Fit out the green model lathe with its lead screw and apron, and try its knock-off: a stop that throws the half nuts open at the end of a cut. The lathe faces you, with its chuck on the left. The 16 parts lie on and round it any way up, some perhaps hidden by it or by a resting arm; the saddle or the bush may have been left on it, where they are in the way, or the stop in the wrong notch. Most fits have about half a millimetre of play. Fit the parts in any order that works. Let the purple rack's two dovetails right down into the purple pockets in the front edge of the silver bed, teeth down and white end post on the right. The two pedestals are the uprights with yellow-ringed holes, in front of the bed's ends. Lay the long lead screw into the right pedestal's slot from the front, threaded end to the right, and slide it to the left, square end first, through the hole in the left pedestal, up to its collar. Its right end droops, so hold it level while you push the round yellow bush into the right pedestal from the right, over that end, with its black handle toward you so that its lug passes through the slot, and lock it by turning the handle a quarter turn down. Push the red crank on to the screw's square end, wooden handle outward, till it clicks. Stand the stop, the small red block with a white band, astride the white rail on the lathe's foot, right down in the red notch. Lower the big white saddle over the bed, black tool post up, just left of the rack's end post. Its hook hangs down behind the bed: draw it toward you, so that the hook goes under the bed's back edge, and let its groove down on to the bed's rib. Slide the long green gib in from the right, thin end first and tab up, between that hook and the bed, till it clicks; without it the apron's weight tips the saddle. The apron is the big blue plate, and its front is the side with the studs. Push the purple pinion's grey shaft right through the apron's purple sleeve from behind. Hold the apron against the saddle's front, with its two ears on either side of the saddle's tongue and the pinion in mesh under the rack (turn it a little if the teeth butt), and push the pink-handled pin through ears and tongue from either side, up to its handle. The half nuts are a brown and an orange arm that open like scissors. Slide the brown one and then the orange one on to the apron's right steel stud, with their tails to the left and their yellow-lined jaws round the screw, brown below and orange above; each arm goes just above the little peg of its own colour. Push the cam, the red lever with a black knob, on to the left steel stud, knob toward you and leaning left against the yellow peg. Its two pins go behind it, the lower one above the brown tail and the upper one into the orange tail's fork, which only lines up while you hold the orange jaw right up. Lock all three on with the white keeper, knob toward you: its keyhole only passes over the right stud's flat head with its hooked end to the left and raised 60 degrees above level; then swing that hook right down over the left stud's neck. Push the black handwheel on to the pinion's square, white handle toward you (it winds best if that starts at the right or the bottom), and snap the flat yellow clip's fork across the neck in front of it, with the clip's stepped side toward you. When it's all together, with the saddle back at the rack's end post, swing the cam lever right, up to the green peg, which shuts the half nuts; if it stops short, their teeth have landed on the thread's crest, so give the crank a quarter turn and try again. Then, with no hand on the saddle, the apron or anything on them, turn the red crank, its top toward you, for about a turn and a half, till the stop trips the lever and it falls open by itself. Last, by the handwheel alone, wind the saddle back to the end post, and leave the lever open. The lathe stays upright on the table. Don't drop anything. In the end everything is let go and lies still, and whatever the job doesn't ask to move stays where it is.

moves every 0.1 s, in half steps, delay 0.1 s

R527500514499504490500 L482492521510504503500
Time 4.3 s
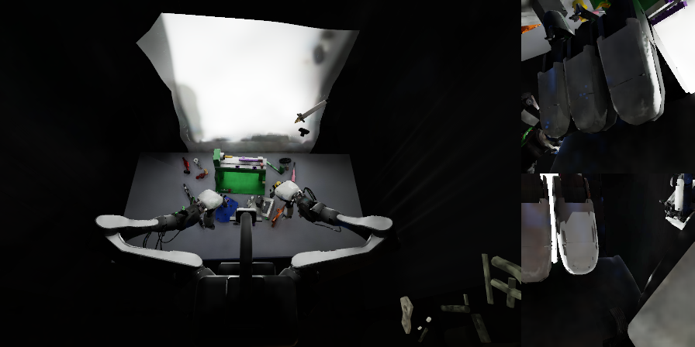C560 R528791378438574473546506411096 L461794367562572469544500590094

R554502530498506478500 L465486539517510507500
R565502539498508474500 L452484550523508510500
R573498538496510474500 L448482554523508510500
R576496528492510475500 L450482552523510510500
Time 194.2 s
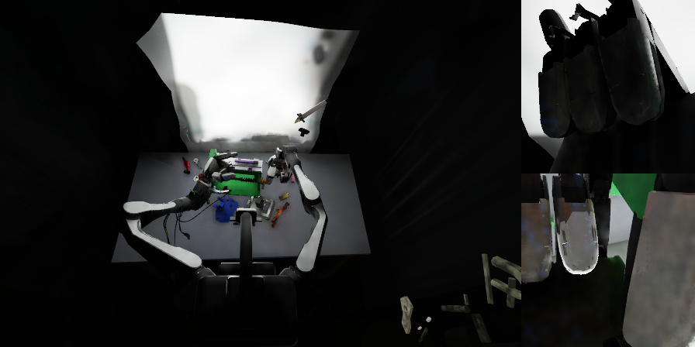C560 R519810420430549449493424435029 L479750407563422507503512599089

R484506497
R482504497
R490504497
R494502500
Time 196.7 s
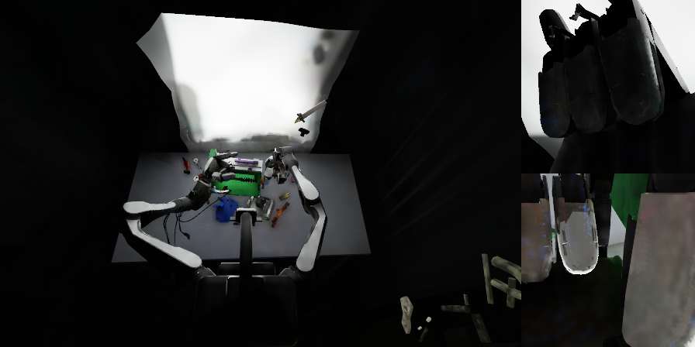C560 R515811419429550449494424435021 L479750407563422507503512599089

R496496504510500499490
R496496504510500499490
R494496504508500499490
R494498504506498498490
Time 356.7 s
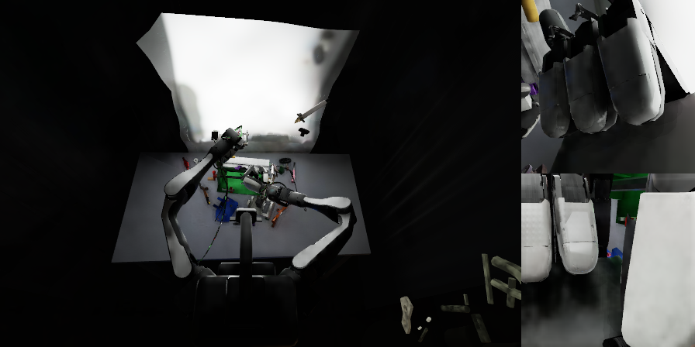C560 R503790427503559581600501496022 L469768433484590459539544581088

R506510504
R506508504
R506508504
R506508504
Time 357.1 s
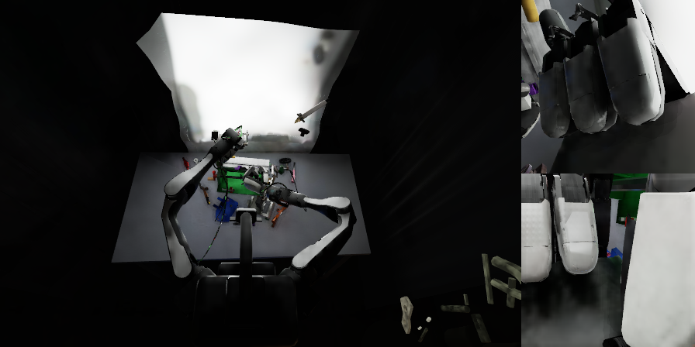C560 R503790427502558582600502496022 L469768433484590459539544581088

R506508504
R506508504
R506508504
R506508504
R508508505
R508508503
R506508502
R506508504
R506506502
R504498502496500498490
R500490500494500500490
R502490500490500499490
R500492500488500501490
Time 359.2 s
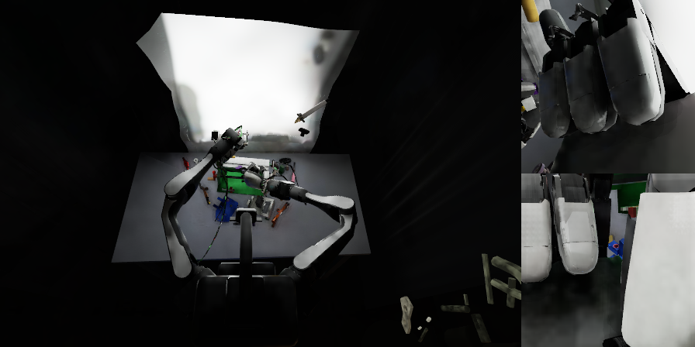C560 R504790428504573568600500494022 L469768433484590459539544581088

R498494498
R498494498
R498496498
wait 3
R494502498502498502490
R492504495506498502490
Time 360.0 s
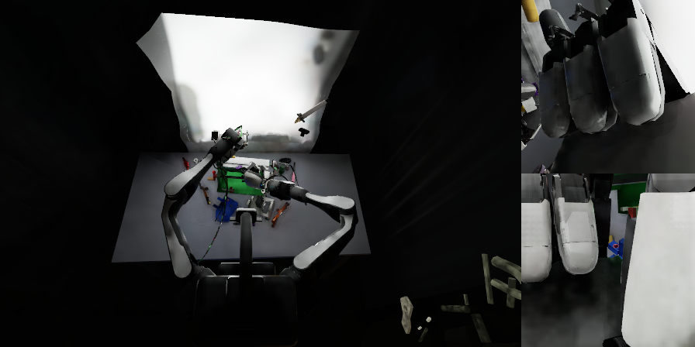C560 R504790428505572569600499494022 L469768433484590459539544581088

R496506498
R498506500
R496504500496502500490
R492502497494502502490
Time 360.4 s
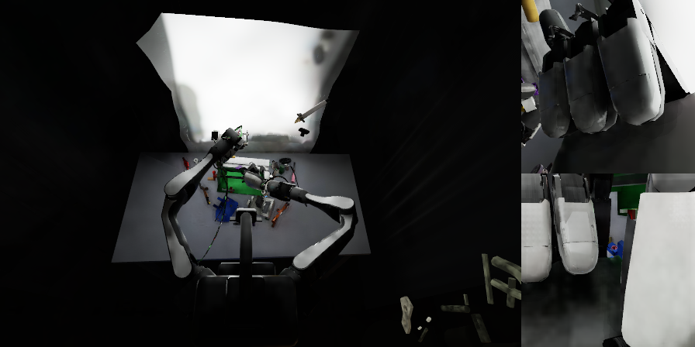C560 R504790428504571570600500494022 L469768433484590459539544581088

R492502495
R494502498498500500490
R498502498502500498490
R500502500506498498490
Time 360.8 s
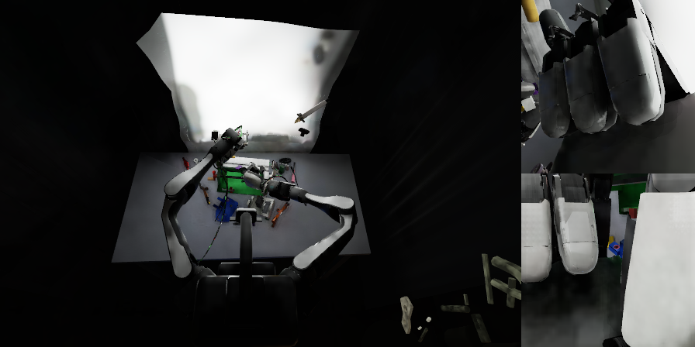C560 R504790428505572569600500493022 L469768433484590459539544581088

R500504498
R500504498504496500490
R498502498500498502490
R498502498496500502490
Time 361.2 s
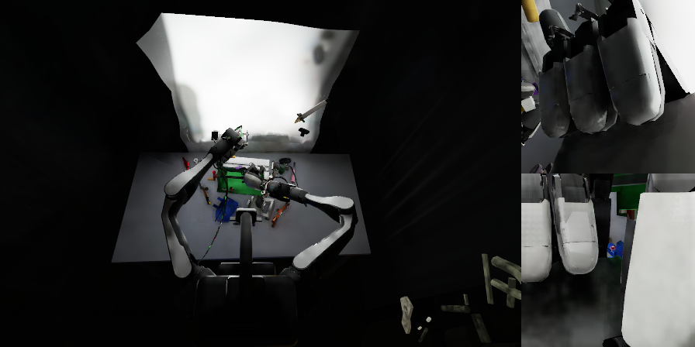C560 R504790428504570571600500495022 L469768433484590459539544581088

R498502500494502502490
R496502500
R496504500
R496506500
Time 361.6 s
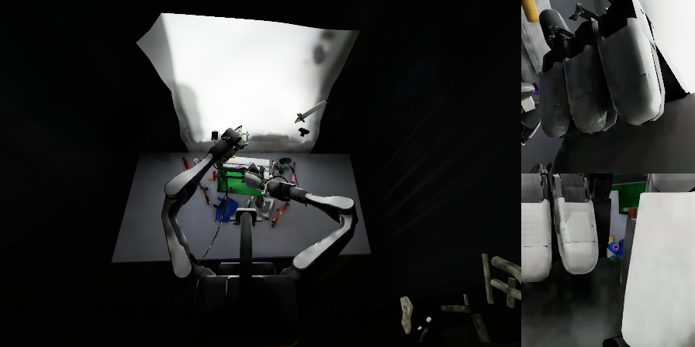C560 R504790428504572570600501494022 L469768433484590459539544581088

R498510500
R498512500500500500490
R498510500
R498508500
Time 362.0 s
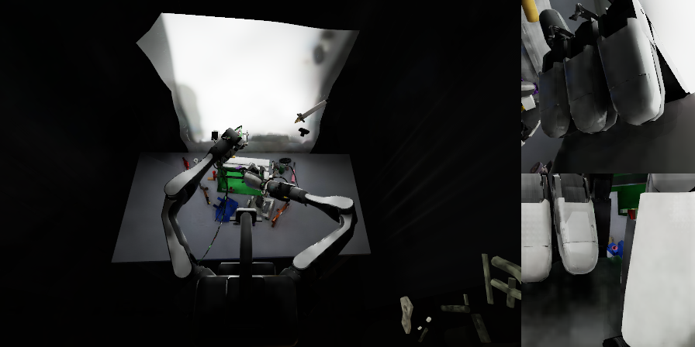C560 R504791428504571570600501494022 L469768433484590459539544581088

hold
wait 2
R498504500
R500506500
R500506500
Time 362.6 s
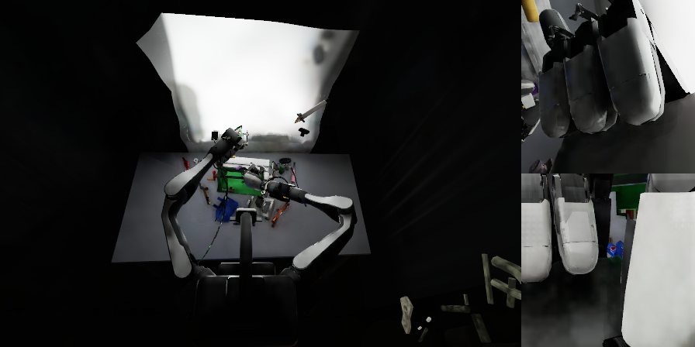C560 R504792428504571570600501494022 L469768433484590459539544581088

R498504498
R498504498
R498504498
R498504498
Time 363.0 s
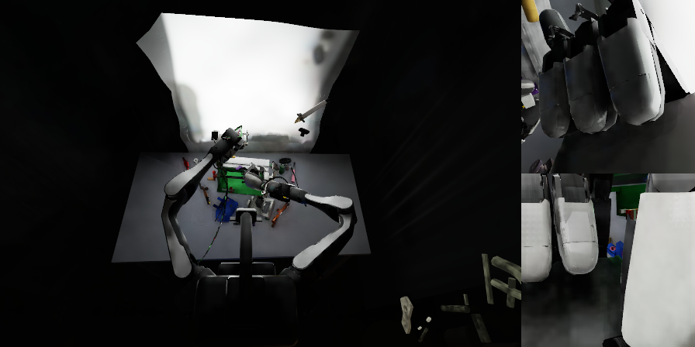C560 R504792428503571570600501494022 L469768433484590459539544581088

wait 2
R500500500
R500496498
R500496498
hold
R502496502
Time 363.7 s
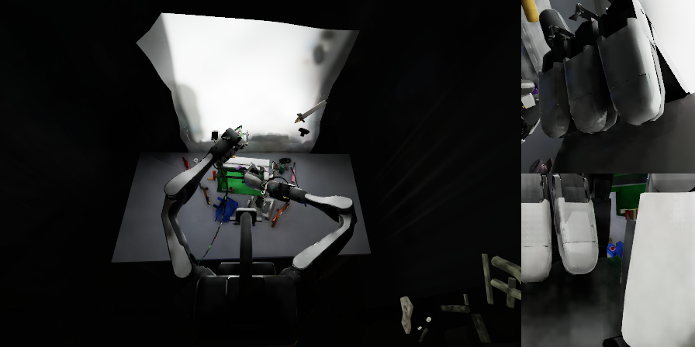C560 R504792428504571570600501494022 L469768433484590459539544581088

R504498502
R502498500
R502498500
R502498500502500502520
R500498502502500500520
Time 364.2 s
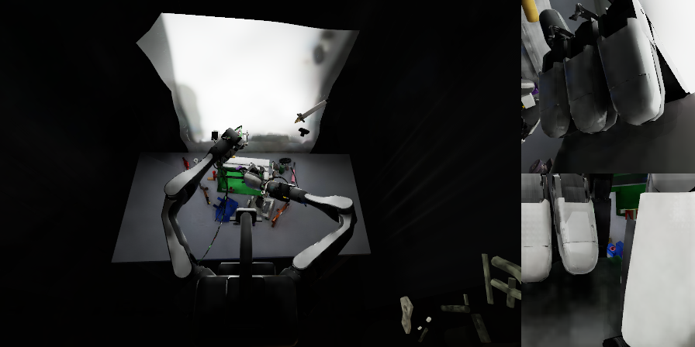C560 R504792428504571570600501494022 L469768433484590459539544581088

R498498500500498500516
R498498500500498500509
R500500500500500502507
R500500500500500502505
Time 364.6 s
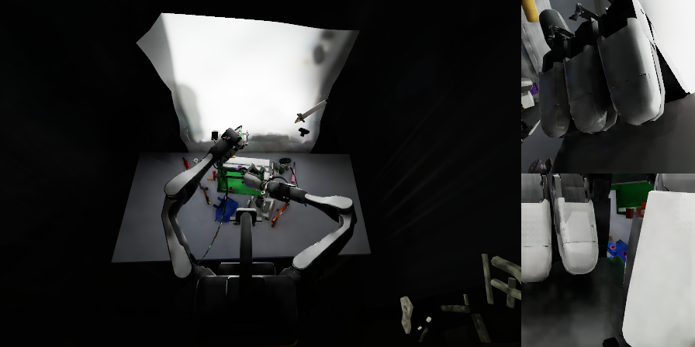C560 R504792428503572570600501494030 L469768433484590459539544581088

R500500500500500500505
R500500500500500500505
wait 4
R500488494 L494500526513498491500
R499476490 L490498551525496484500
R499454482 L495504560532502478500
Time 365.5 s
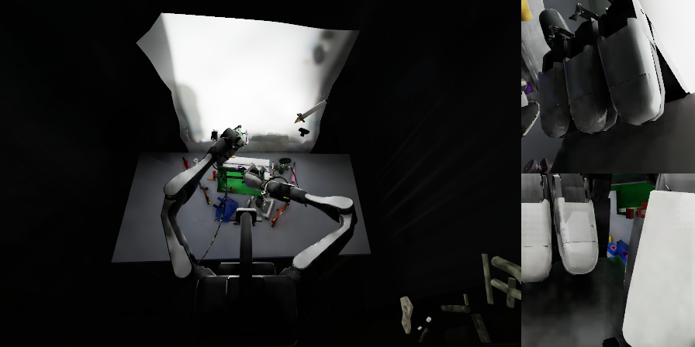C560 R504791427504572569600501493031 L469768438490594466540535585088

R498436476 L508510555532508478500
R529450484496508506500 L527514540530514478495
R559470493491516511500 L536512531528516478495
R552488500493512508500 L527508516517512485500
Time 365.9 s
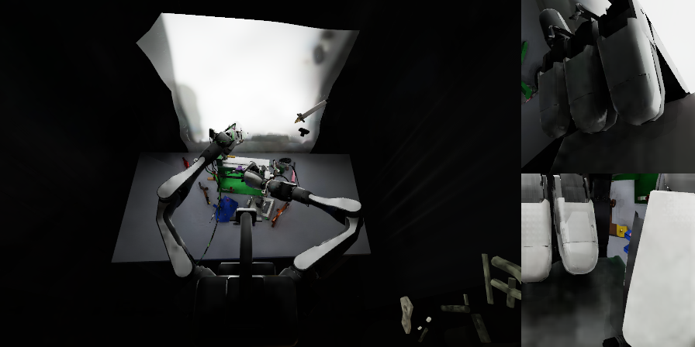C560 R507781424503575566599506490031 L473769447503599487550510586088

R560496505492514505500 L523504512515512487493
R568500505487520509500 L527500512517512483493
R562498503489518509500 L527500510517512483495
R570496505489518507500 L528498506517514483493
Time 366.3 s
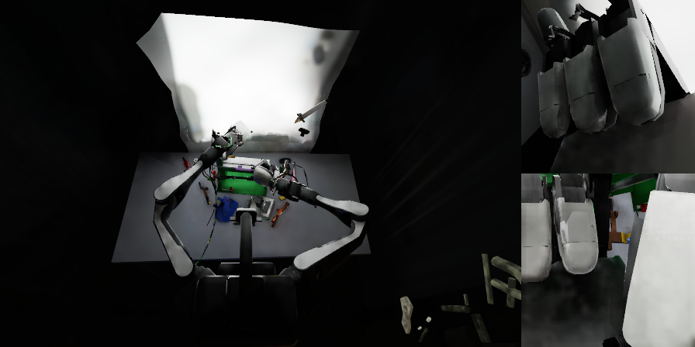C560 R520781426507579561597509477031 L478770450513599497556495583083

R572498506487520509500 L532496502518514481494
R566496507489518509500 L528496502515512483495
R568496507491518509500 L526494498515514485492
R573494510489520509500 L529490494515516483493
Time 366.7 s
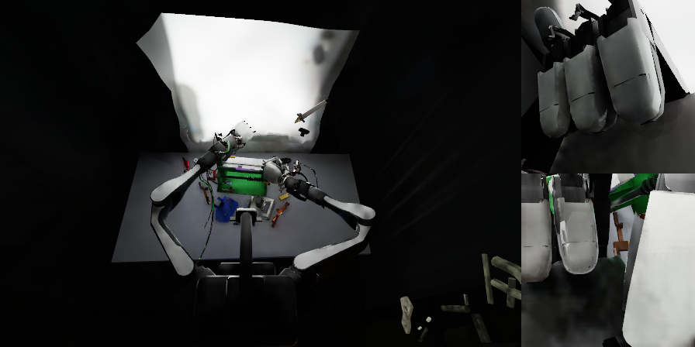C560 R531781426508585553593513465031 L483768451524597506562480576076

R571496510489520507500 L527490492515514483495
R547494510498512502500 L531486484516516479493
R520496506 L538482479520520477493
L541476469520524473490
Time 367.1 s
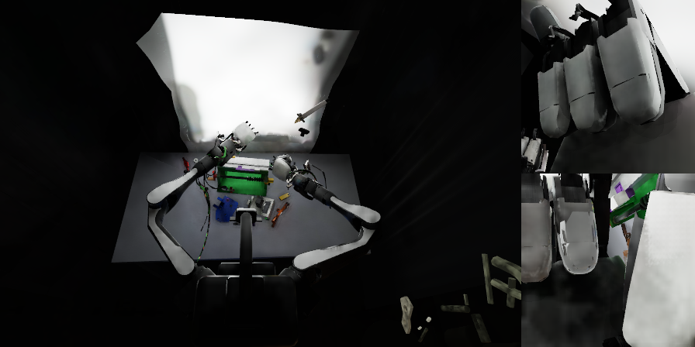C560 R541781428510587548589514456031 L490765448539591514566462565068

L537474463518524471493
L531470458520524473490
L530468454518524473492
L528466446516526473490
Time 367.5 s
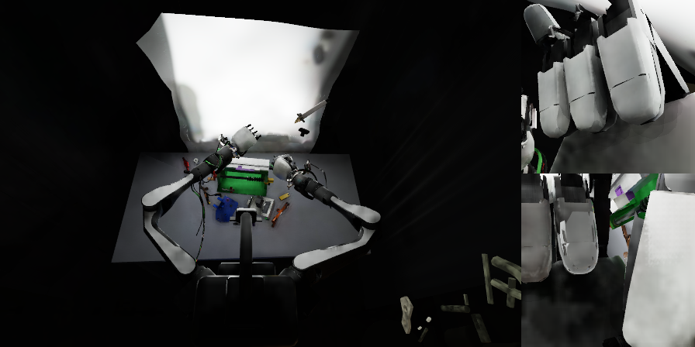C560 R541781428510587548589514456031 L497759441558580517566442549057

L527464440516526473493
L525470434514526475491
L526478430510526477493
L520488449505520484495
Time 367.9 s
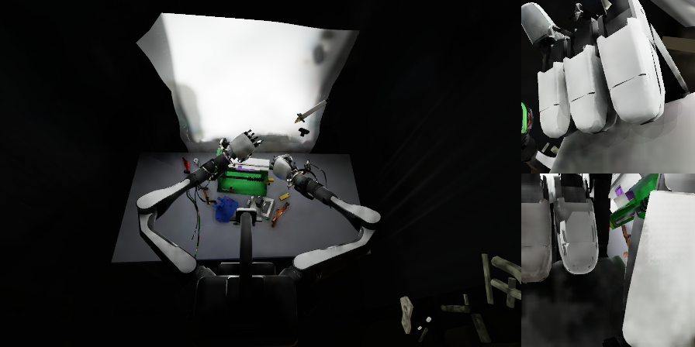C560 R541781427510587548589514456031 L502753429573567512561427531047

L522498448503520490494
L527504438501524490495
L531506434499526490500
L529506432499526492500
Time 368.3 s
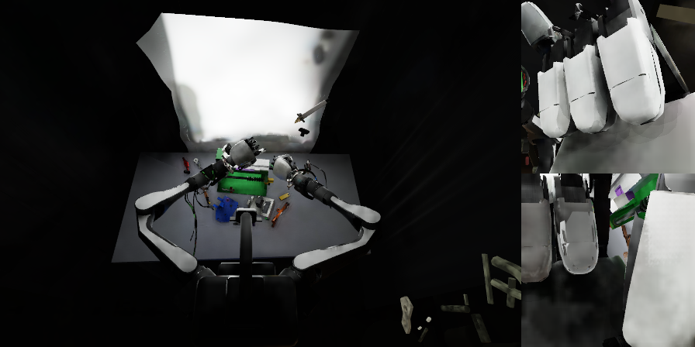C560 R541781427510587548589514456031 L507753419579561501560423522042

L526504428499526490500
L524504428499526490500
L521518431496526496500
L521530433496526502500
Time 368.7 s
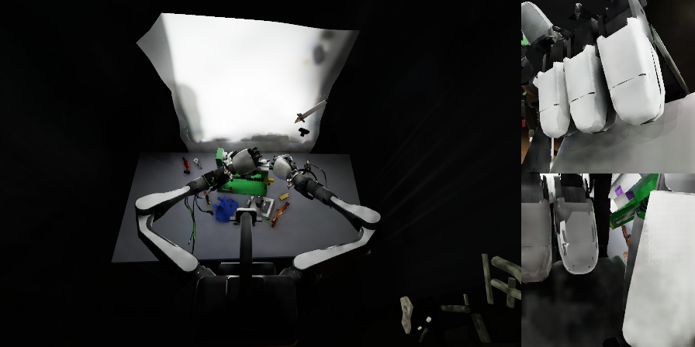C560 R541781427510587548589514456031 L511754406581557486558420513042

L521530441496524504500
L516544453495520510500
L513558463497518516500
L511568467496518520500
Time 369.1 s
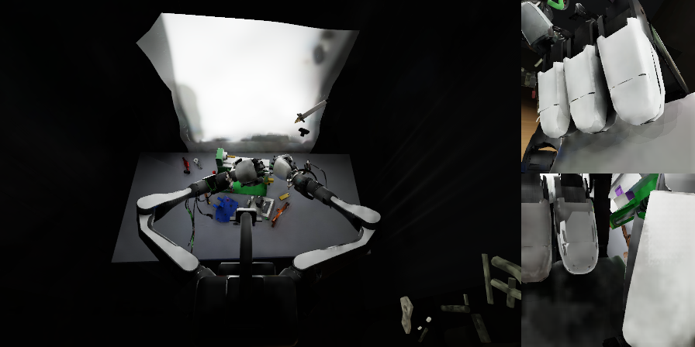C560 R541781427510587548589514456031 L514763396574562473565424506042

L506568470494516520500
L502568470494516520500
L502568470494516520500
L498568470496514522500
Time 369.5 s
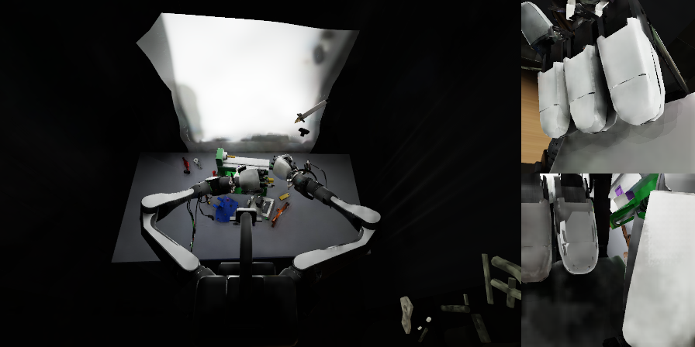C560 R541781427510587548589514456031 L514776390561570462576434500042

L497568468496514522500
L495566467494514522500
L490566469494514522500
L488568471494514522500
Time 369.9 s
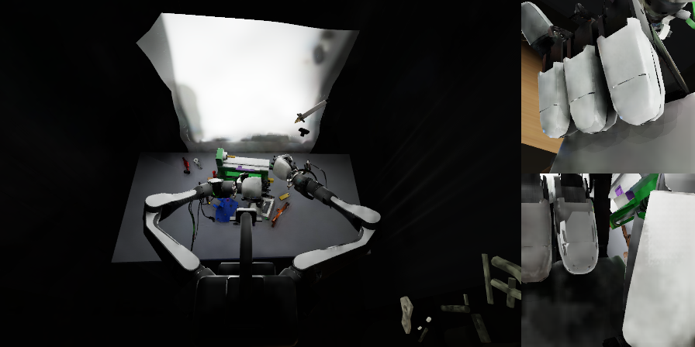C560 R541781427510587548589514456031 L513789383545577455584447494042

L486568471494514522500
L484566471494514522500
L482562471494512522500
L484556475494510520500
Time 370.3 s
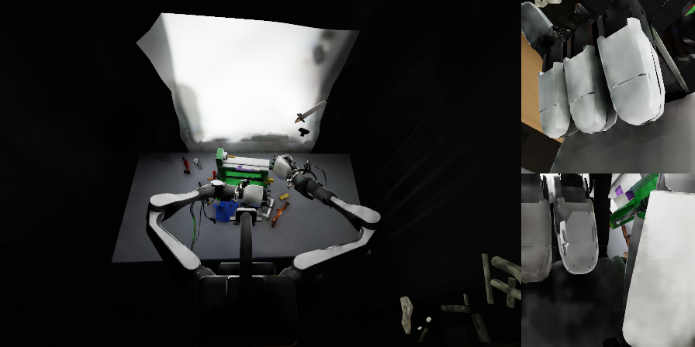C560 R541781427510587548589514456031 L509802378528581448591460487042

L489540483497508514500
L486528499509510511500
L483520511517514509500
L487512511511510507500
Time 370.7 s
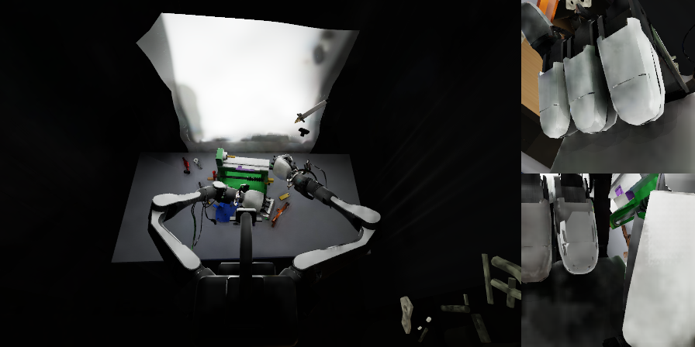C560 R541781427510587548589514456031 L505809376516585450593470479042

L493502513510508503500
L495498514512508501500
L495496514512506501500
L495496514510504501500
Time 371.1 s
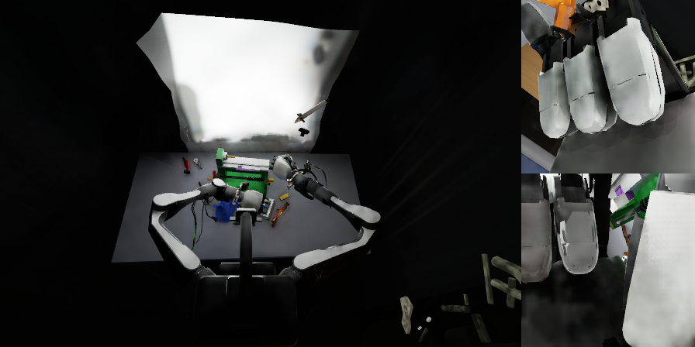C560 R541781427510587548589514456031 L504810379512589456593474473042

L493498511510506501500
L491498513510506503500
L493498513508504503500
L497496508
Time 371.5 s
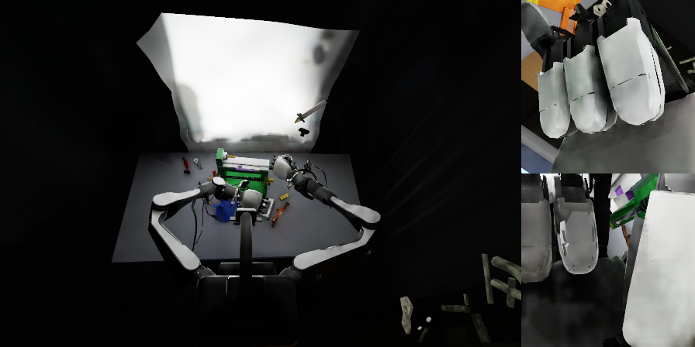C560 R541781427510587548589514456031 L503809382510592462592477468042

hold
hold
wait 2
L509508513
L514514525
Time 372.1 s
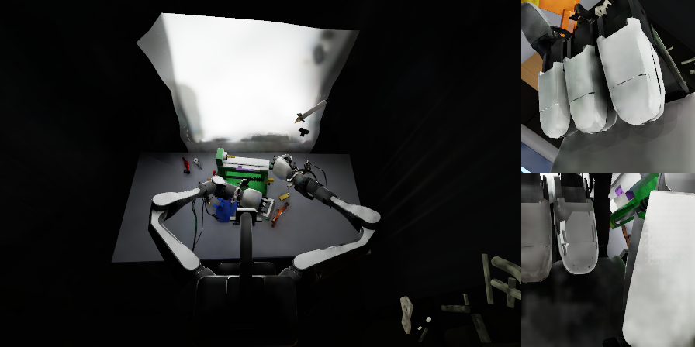C560 R541781427510587548589514456031 L503809382510592462592477467042

L518516529
L518514523500502498500
L515512517
L511510515
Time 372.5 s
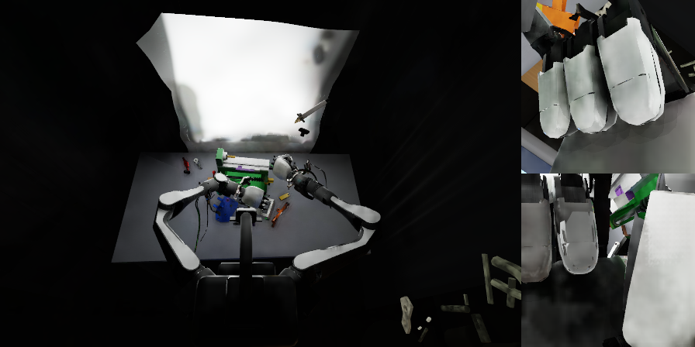C560 R541781427510587548589514456031 L505812388510592462592477467042

L509508513
L509508513
L509508513
L509508513
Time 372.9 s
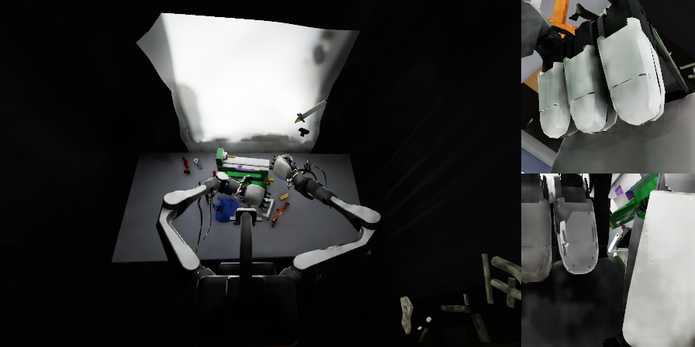C560 R541781427510587548589514456031 L506813390510592462592477467042

L507504509
L506502502
hold
hold
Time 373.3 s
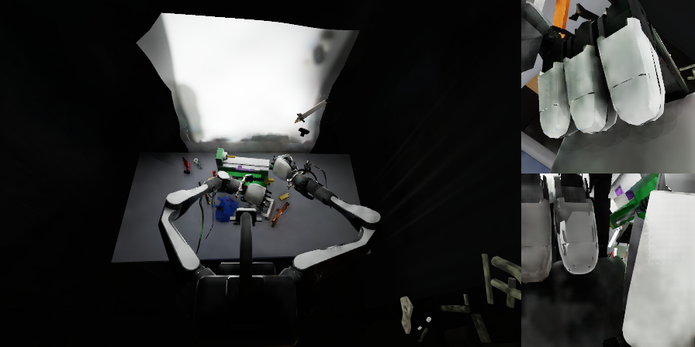C560 R541781427510587548589514456032 L507814391510592463592477467042

hold
L502500498498500500460
L502500500498500500460
L500500500500500500476
L500500500500500500481
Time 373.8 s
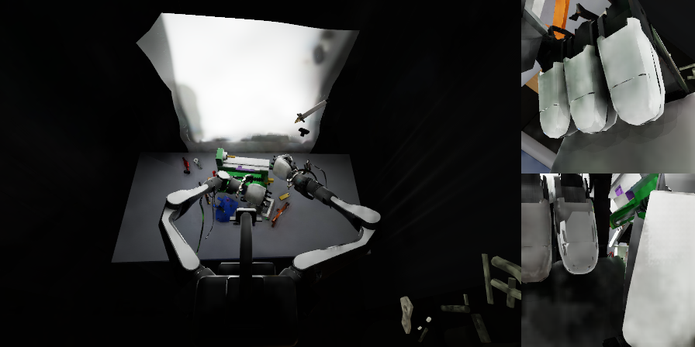C560 R541781427510587548589514456032 L507814391510592462591477467022

L500500500500500500481
L500500500500500500481
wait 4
R503506510497502514518 L498474500
R506512521492506527518 L498448500
R512514525492506529540 L494426496497498490490
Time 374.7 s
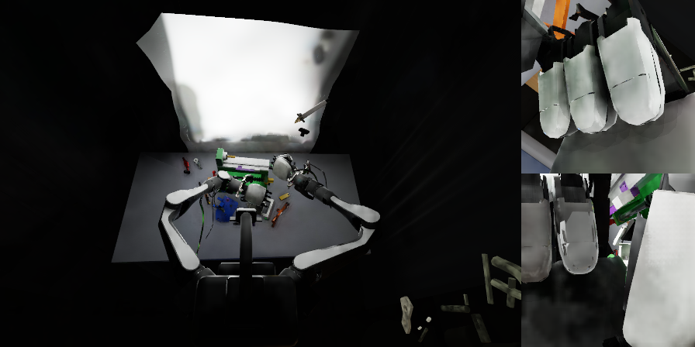C560 R540781429501589545586522455040 L507811390508592461592478467023

R516512525494506524535 L489416493493498481490
R514510521496506520526 L481430488491498483490
R510510521496504520532 L473434488492496479490
R510512521496504522526 L469430488488492475490
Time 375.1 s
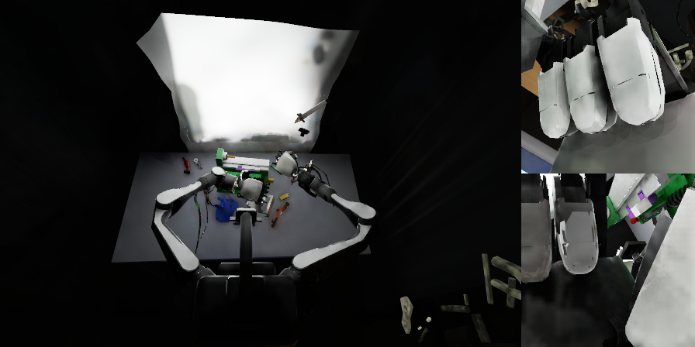C560 R543784432488590541580533450073 L505798389520588457589465471023

R512508521496506520519 L467436487488492477490
R512510521494506522511 L462440497490488479490
R512510523494506524508 L459436505488484477490
R513510519497504518506 L465444507489486481490
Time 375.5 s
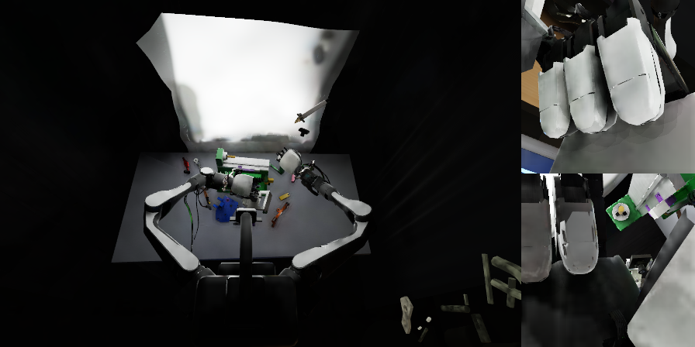C560 R545786436475589538572543446087 L499785388537579452584449482023

R507506513499502508505 L468450524493480485490
R504502504 L469450538493474485490
L475452536495476486490
L472456546497476490490
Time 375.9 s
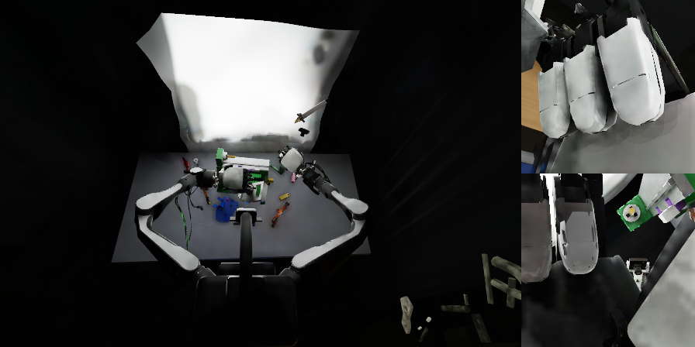C560 R545787437472588538570545445089 L493777394552573455581441497023

L476454552497474490490
L480454553497474490490
L478456554499474492490
L477458558498472494490
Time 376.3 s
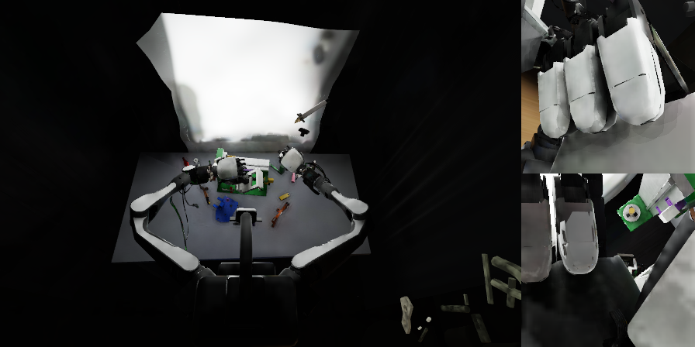C560 R545787437472588537570545445089 L489770404562569463577437512023

L477458560498472494490
L483462565496470496490
L490468571496468498490
L495474558496474498490
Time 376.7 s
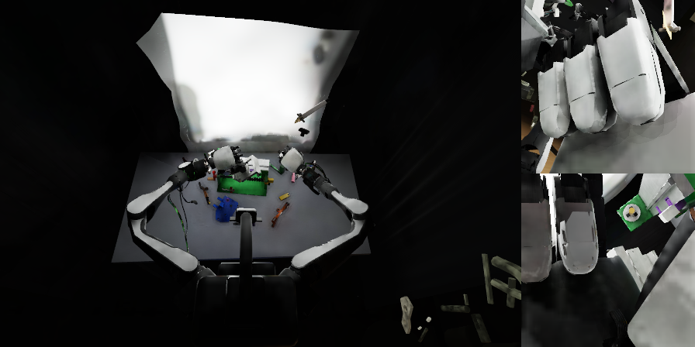C560 R545787437472588537570545445089 L485764416570567475572437529023

L510490555492476503490
L523504562487472511490
L523502544491480507490
L527508536489482507490
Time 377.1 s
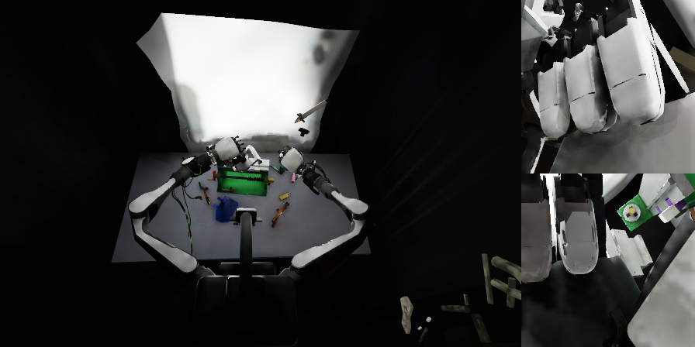C560 R545787437472588537570545445089 L487764427569570483569443545023

L533520543483476513490
L536524549481470517490
L539522543483470517490
L537516535483472517490
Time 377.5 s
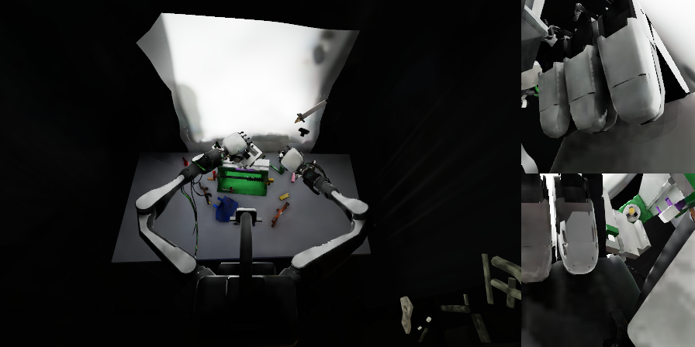C560 R545787437472588537570545445089 L492770435564576487564457564023

L534514529483472517490
L528508524485470517490
L523506520485468517490
L519500512484468519490
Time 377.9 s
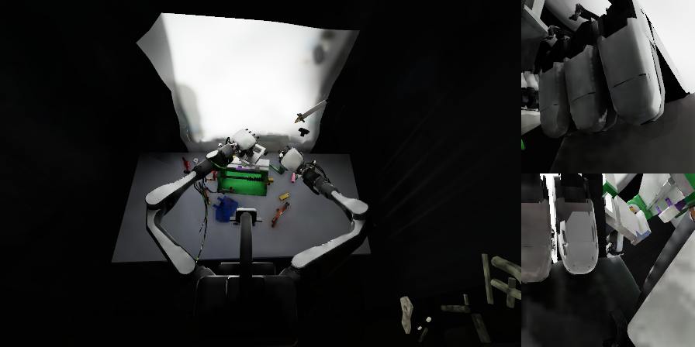C560 R545787437472588537570545445089 L495774441556582491552473581023

L519496508485470517490
L518490501487470517490
L512486497487468517490
L503484492488466519490
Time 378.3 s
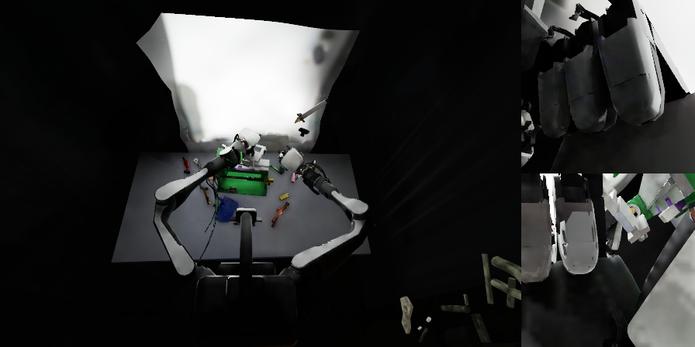C560 R545787437472588537570545445089 L496774441547588493535489593023

L495480492490466519490
L498484494495480512490
L496488498500488506490
L490490501500490504490
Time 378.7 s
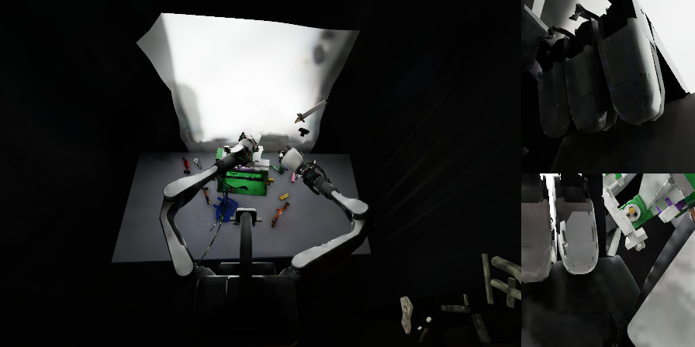C560 R545787437472588537570545445089 L495772439540591495520496598023

L486490501500490506490
L486490501500488506490
L488490501500488506490
L488490501500490506490
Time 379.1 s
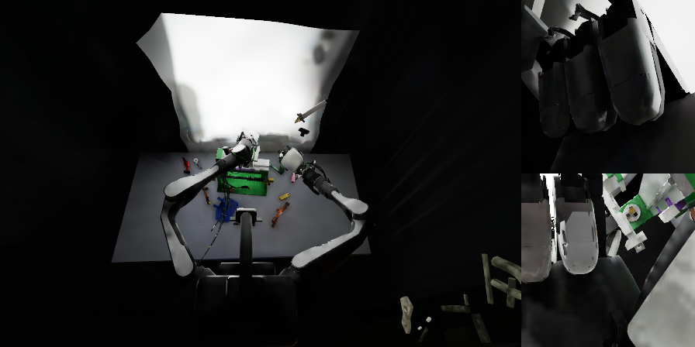C560 R545787437472588537570545445089 L492772438536593496512499599023

L494490504502494504490
L498490504
L500492504
L502492504
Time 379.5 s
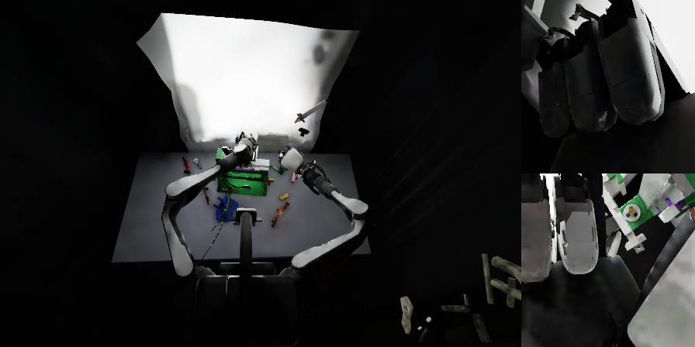C560 R545787437472588537570545445089 L491772438535594497509500600023

L502492504
L502492504
L500494504
hold
hold
